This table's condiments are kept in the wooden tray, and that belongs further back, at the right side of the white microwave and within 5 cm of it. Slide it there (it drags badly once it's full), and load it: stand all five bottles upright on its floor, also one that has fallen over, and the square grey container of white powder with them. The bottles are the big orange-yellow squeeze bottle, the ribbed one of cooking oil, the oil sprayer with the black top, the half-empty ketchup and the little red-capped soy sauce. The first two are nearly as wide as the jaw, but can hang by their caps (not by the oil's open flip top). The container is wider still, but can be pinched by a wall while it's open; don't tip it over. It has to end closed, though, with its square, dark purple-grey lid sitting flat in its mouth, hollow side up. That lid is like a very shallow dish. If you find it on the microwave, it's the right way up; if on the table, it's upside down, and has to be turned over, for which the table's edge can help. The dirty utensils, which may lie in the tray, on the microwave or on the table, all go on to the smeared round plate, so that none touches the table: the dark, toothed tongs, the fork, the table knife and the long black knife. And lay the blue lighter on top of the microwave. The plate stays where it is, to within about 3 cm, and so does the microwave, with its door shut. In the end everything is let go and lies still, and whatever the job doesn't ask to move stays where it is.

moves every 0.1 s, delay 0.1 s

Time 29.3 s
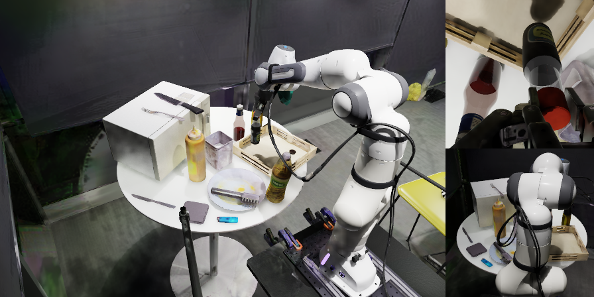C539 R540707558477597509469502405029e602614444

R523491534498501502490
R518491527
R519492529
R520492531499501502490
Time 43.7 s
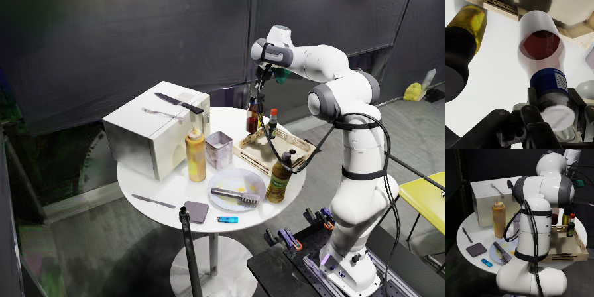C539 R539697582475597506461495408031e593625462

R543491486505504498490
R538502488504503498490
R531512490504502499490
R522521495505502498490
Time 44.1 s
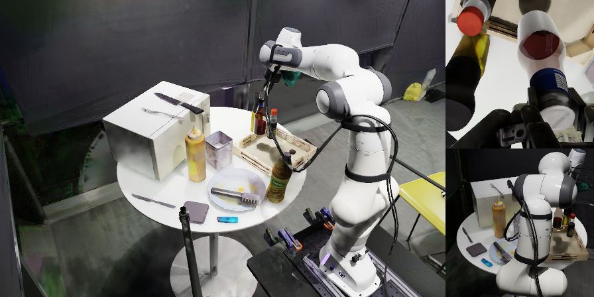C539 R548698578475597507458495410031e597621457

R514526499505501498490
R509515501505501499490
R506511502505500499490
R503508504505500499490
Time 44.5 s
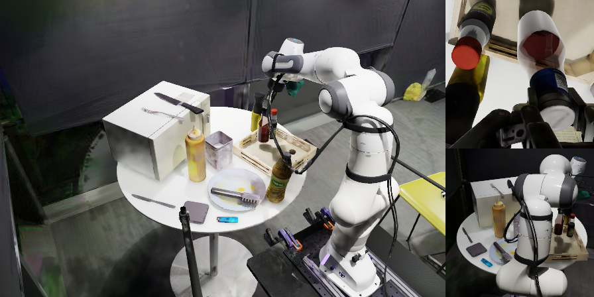C539 R552708576476597507457496410031e598620456

R501507505505500500490
R501503506504500500490
R500501507504500500490
R500500509504500500490
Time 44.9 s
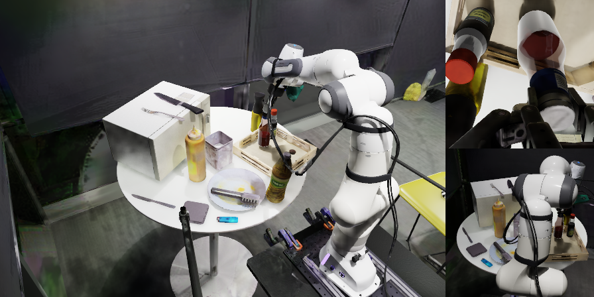C539 R553713574477597507457496410031e598620456

R500501510505500500490
R500500510505501500490
R500500510504501500490
R499500509504500501490
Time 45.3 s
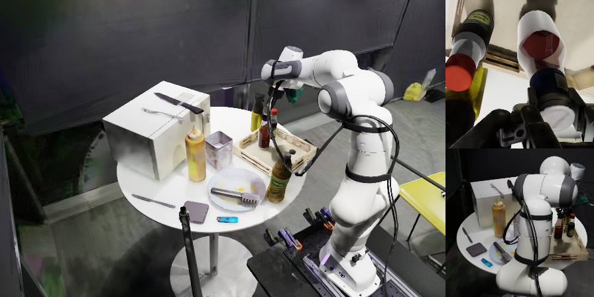C539 R553716574477597507457497410031e598620457

R499500510504500501490
R500498510504500500490
R500498510504501500490
R500498510504501500490
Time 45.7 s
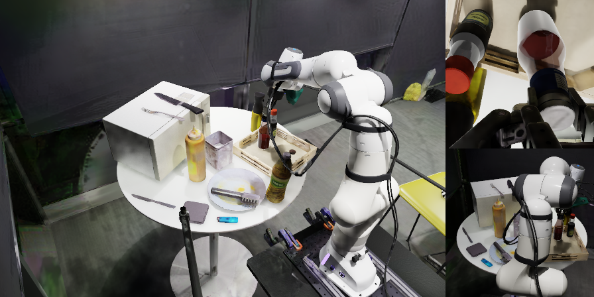C539 R553717574476597507457497410031e598620457

R500498510504501500490
R500498510504501500490
R500498510504501500490
R501498508503500500490
R501498506
R501498503
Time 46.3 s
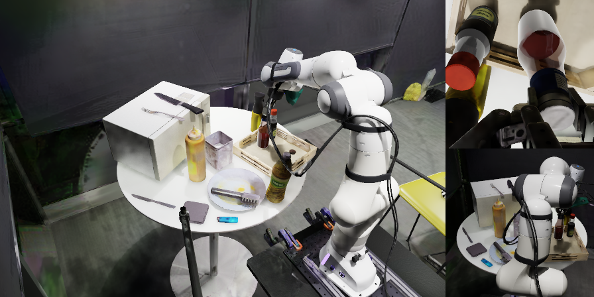C539 R552717576476597510456499410031e597620457

R501498502
R501498501
R501498501
R501498501
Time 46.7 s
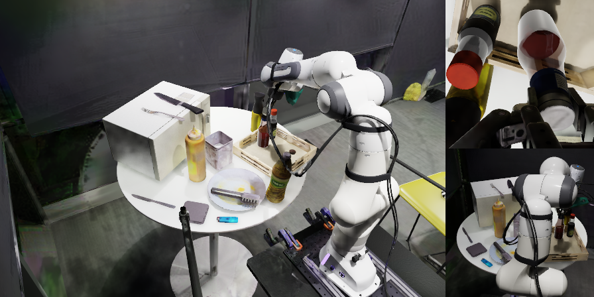C539 R553717577476597511457499410031e597620457

R501498500
R501498500
R500498500
R499498500
R499498500
R499498500
R500498500
hold
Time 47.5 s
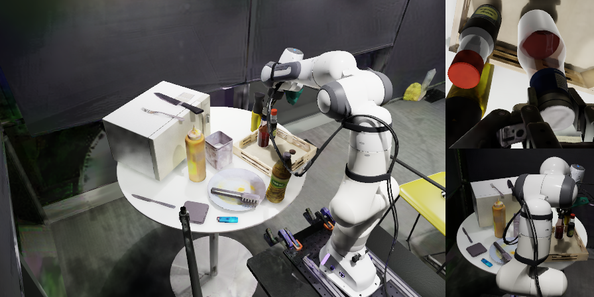C539 R553717577476596511457500410031e597620457

hold
hold
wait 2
R501500499500500499526
R501500499500500499526
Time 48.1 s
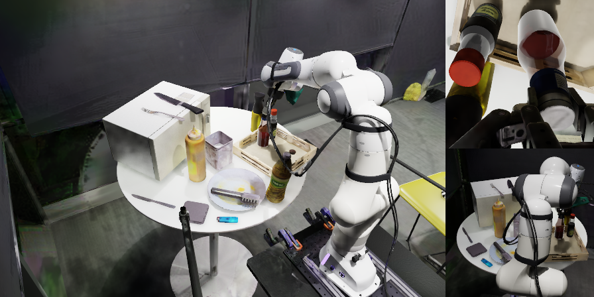C539 R553716577476596511457500410031e597620457

R501500499500500499526
R501501498499501499518
R501504495499501499509
R502505495
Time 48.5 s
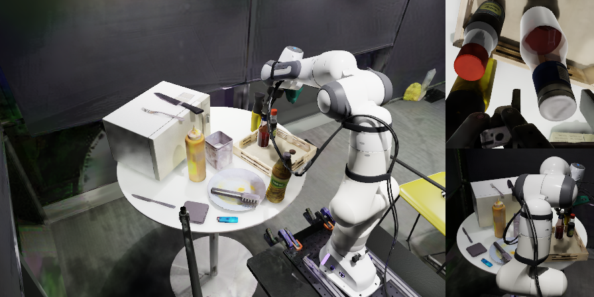C539 R552715578476596512457501410057e598620457

R501505496
R501505496
R500504497
R500503497
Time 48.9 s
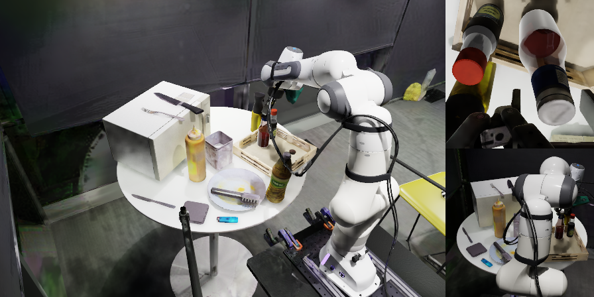C539 R553716577477597511457500410057e597620457

hold
hold
R500489499
R502480499
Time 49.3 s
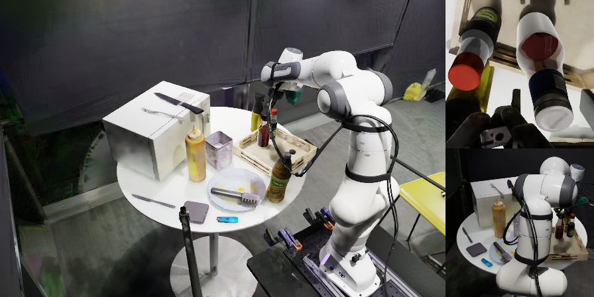C539 R553717577477597511456500410057e598620457

R506462497
R510447495
R510436501500500502500
R509430508500500503500
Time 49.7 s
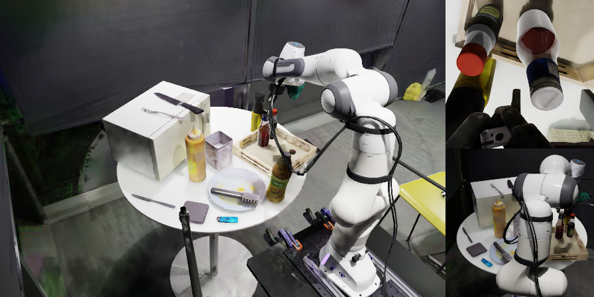C539 R554707576477597512456501410057e600618454

R507450525502501506532
R504472540503502508532
R500492549504502510529
R498504556504501511519
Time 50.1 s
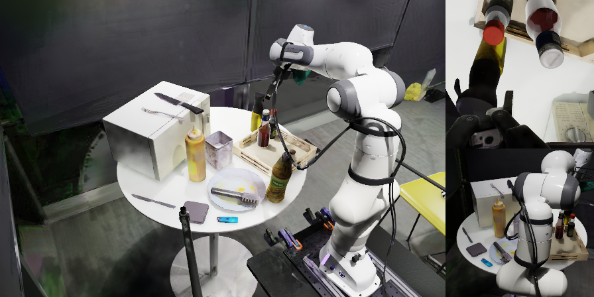C539 R556691580472595516454501411074e602617452

R496508562505500511510
R495508564506500511500
R494505552506500508500
R491508545505499507500
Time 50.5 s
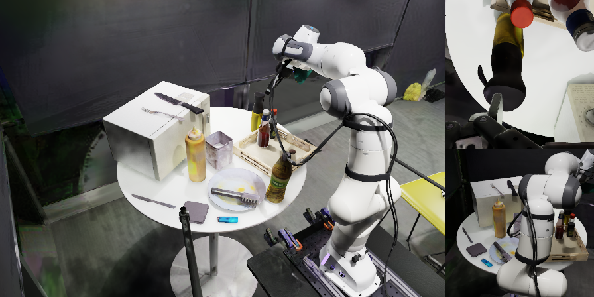C539 R557692592463591519452499413089e600621460

R488510538505499506500
R487511534505498506500
R488511532504499505500
R491509528504499504500
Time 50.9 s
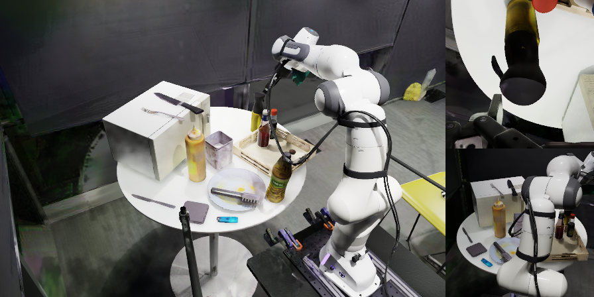C539 R555695599460589521451499413089e599625465

R492508525504499503500
R492508522503498503500
R492508519503498503500
R492509519503498503500
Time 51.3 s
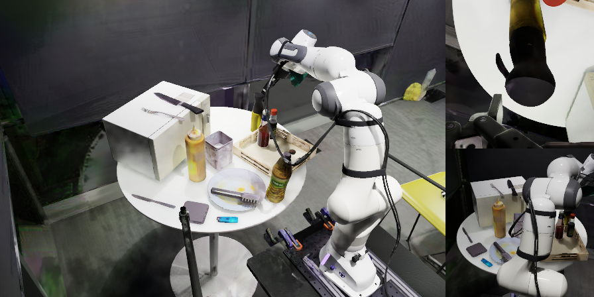C539 R553698602459588522451499413089e598627468

R493509519503498503500
R494508518503498503500
R495505517503499503500
R496503516503499503500
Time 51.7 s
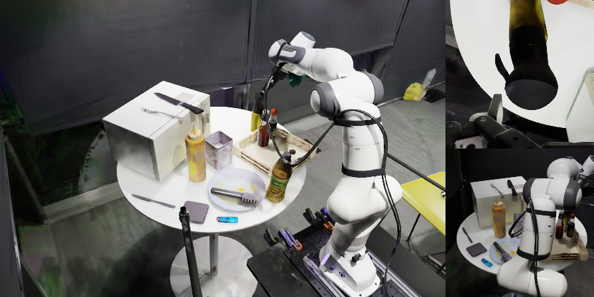C539 R552700603458588522451499413089e597628469

R496501515503499503500
R497501515503498502500
R497501515503498502500
R498502513502499502500
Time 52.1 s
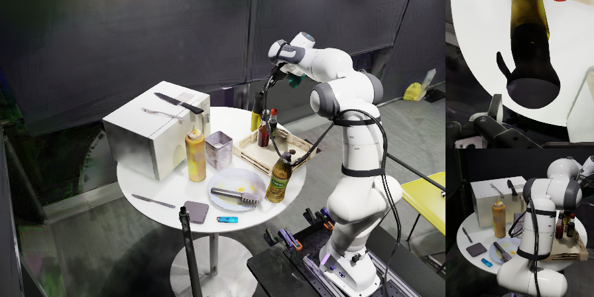C539 R552700604458588523451499413089e597628470

R498502510
R499501505
R499500502
R499498499
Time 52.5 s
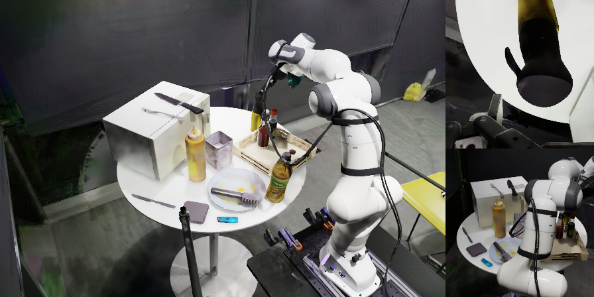C539 R551701607456587524452500412089e597630472

R499498498
R500499498
R501500497
R501500497
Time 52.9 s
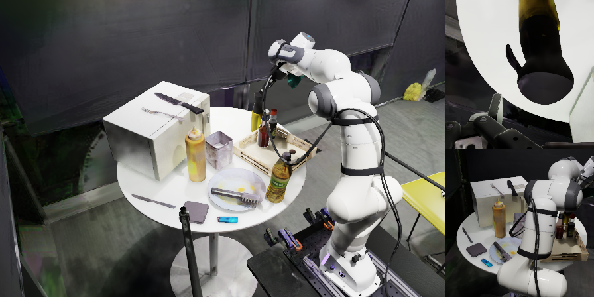C539 R551700607456586524452500412089e596630472

R501500497
R501500497
R501500497
R501500497
R500501498500508500500
R499502498500516500500
R497503496499522500500
R496504493499525499500
R498503491499526498500
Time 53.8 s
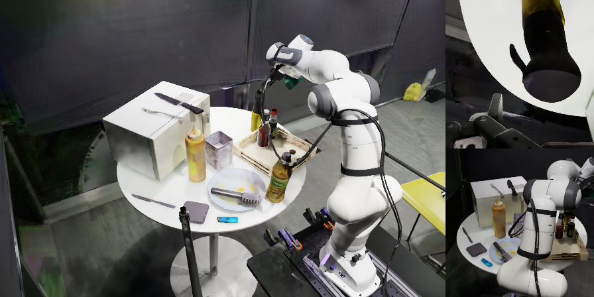C539 R550701609458586530440499420089e595630471

R500503491499527498500
R502502491499528498500
R503502491499528498500
R503502492500528498500
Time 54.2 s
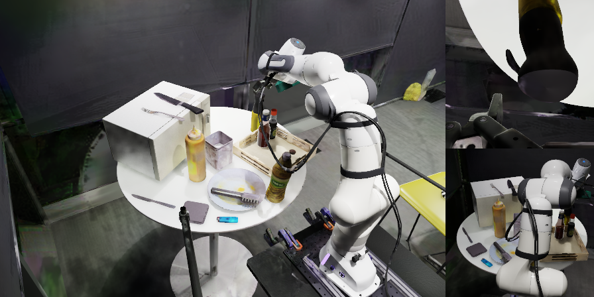C539 R548702609468586539421499439089e592628467

R503502492500527498500
R503503493500527499500
R503502493500527499500
R503502495500528499500
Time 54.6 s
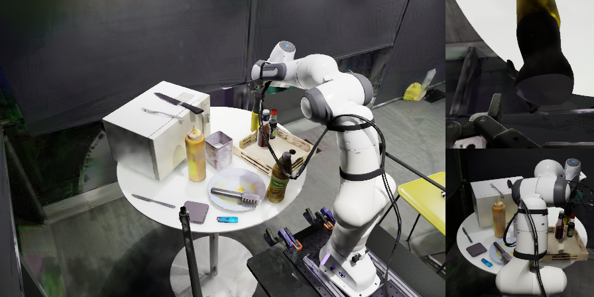C539 R547703608480587546407499462089e587627464

R502503497500528498500
R501504499501528498500
R500506501501528497500
R500507502501527497500
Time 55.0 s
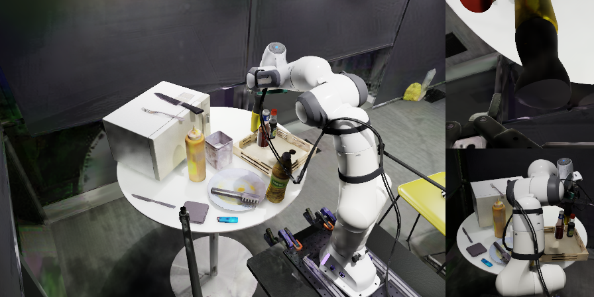C539 R547703606492587549401497489089e582628461

R501507504500526497500
R502509509500519496500
R503512514500512496500
R505513516501506495500
